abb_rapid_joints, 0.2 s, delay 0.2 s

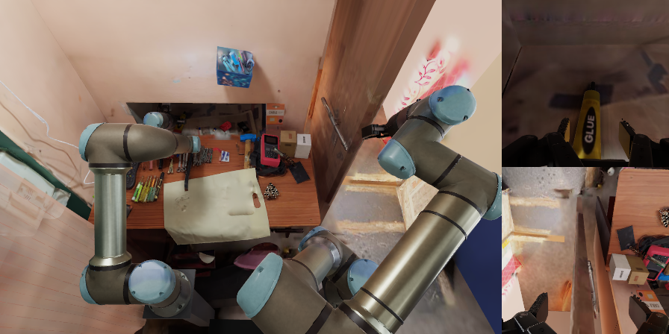R joints 45 -128 112 -96 -71 -41, 371 -366 504, 48 -1 -88, -1 100 -2, 87. L joints 89 -35 87 -186 -94 183, 844 413 62, 69 -8 -72, -9 -100 2, 58. Camera -164 17 1155, 55 1 -84, 0 -100 -1
T_ROB_R: MoveAbsJ [45.3,-127.9,111.7,-96.2,-71.1,-41.0], vmax, fine, tool0;
T_ROB_R: g_MoveTo 87.5;
T_ROB_L: MoveAbsJ [89.3,-34.6,87.0,-186.3,-93.8,182.7], vmax, fine, tool0;
T_ROB_L: g_MoveTo 57.6;

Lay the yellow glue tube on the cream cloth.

T_ROB_L: MoveAbsJ [89.3,-32.5,83.5,-182.1,-93.6,183.8], vmax, fine, tool0;
T_ROB_L: g_MoveTo 58.2;
